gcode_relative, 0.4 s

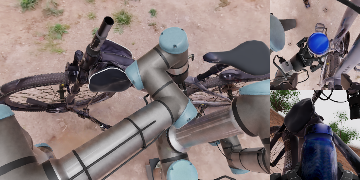R 340 -270 573, 72 67 19, 55 -72 43, 70. L 335 -285 722, -8 -33 -94, 100 -2 -8, 87. Camera 77 -2 1422, 35 -13 -93, -16 -98 8

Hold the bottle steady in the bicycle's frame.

T1 G91 G1 X46.0 Y13.2 Z-7.2 A-3.2 B-1.7 C-1.6 S29.8
T2 G91 G1 X0.1 Y0.2 Z-0.3 A0.0 B0.0 C0.0 S87.1
